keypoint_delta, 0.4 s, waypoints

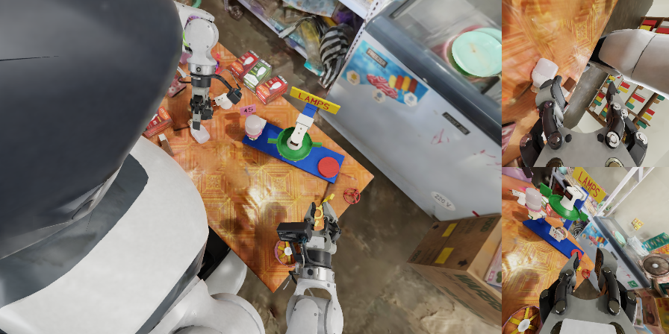R 176 665 94, 15 14 98, 81 -58 -4, 31. L -153 763 363, -11 70 -71, -4 -72 -70, 73. Camera 925, 1 96 28, 100 -1 0

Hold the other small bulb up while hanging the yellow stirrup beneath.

R480528480535503498543522480 L504498486454535528506517544
